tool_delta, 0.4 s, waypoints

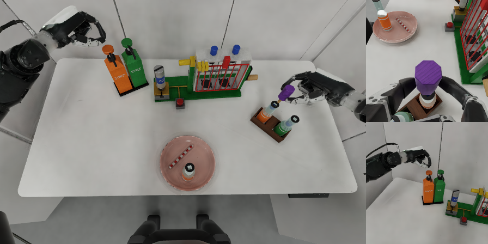R 340 516 325, -74 67 -8, -11 0 99, 26, tips 5 125 183, 7 174 178, 0 118 110, -25 125 117, -49 124 113. L -235 459 482, 62 76 17, 13 -32 94, 0, tips 1 145 180, 3 157 179, 10 119 114, 34 124 118, 58 125 113. Camera 717, 3 92 40, 100 -3 0

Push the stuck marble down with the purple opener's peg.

R498500500500500501474t500500500i500501500 L500499504500499499500t500500500i500500500
